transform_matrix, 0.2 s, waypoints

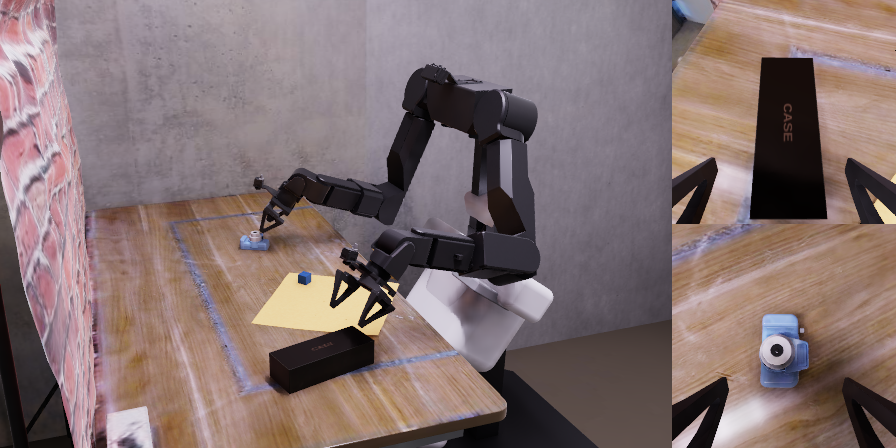R 505 -230 77, 53 -28 -80, -47 -88 0, 89. L 520 460 121, 70 16 -70, 23 -97 1, 98. Camera 1004 1678 791, -33 -88 -34, -94 35 0
right matrix: 0.710 -0.466 0.528 0.505 -0.372 -0.885 -0.281 -0.230 0.598 0.004 -0.802 0.077; gripper: 0.089
left matrix: 0.680 0.233 0.695 0.520 0.167 -0.973 0.162 0.460 0.714 0.006 -0.700 0.121; gripper: 0.098

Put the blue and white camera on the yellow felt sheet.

right matrix: 0.709 -0.470 0.526 0.507 -0.378 -0.883 -0.280 -0.233 0.595 0.000 -0.803 0.078; gripper: 0.090
left matrix: 0.683 0.234 0.692 0.518 0.165 -0.972 0.166 0.460 0.712 0.001 -0.703 0.119; gripper: 0.100
